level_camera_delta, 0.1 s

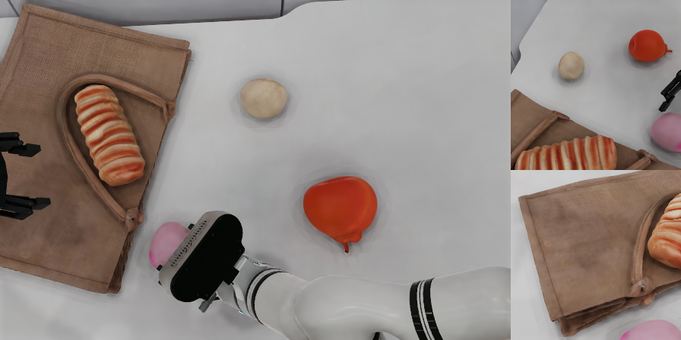R -90 879 171, -52 77 37, 58 0 81, 59. L -254 757 234, 62 77 16, 26 0 -97, 59. Camera 932, 0 95 30, 100 0 0

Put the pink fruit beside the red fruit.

R493501503501499500501 L500500500500500500501
